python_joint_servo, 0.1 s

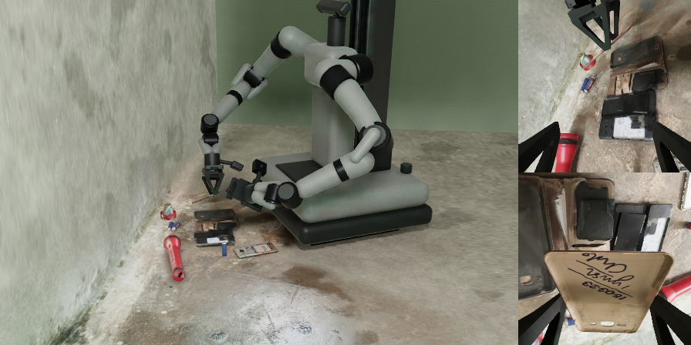R joints -29 50 -54 -95 -70 -40 -26, 384 -110 124, 9 43 -90, 9 90 44, 68. L joints 3 61 -25 -105 -4 -38 -38, 362 111 192, 20 -89 -40, -86 3 -51, 76. Camera 839 1715 882, -30 -89 -34, -95 32 0
right.servo_j([-0.499, 0.881, -0.935, -1.663, -1.215, -0.703, -0.461])
right.gripper.move(0.068)
left.servo_j([0.052, 1.059, -0.439, -1.841, -0.065, -0.656, -0.655])
left.gripper.move(0.076)

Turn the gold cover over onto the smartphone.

right.servo_j([-0.510, 0.856, -0.895, -1.607, -1.079, -0.780, -0.428])
right.gripper.move(0.058)
left.servo_j([0.062, 1.005, -0.416, -1.801, -0.081, -0.736, -0.630])
left.gripper.move(0.081)
